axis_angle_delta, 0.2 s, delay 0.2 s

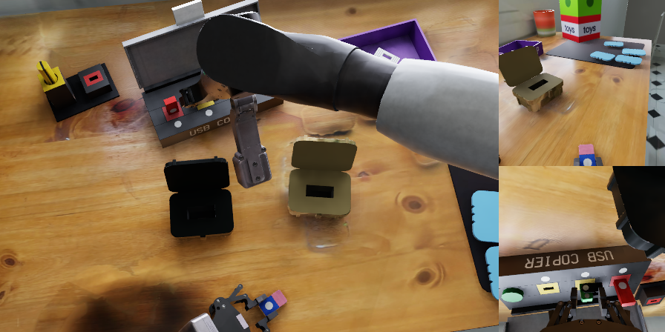R 528 61 64, 30 23 -93, -33 94 13, 27. L 210 -9 13, 46 -79 -40, -86 -50 0, 20. Camera 125 14 812, 36 -2 -93, -5 -100 0

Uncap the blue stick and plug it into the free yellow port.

right position: -0.9 -1.3 3.3; rotation: 0.50 0.66 -0.56 11.8; gripper: 2.8
left position: 0.0 0.0 0.0; gripper: 0.0
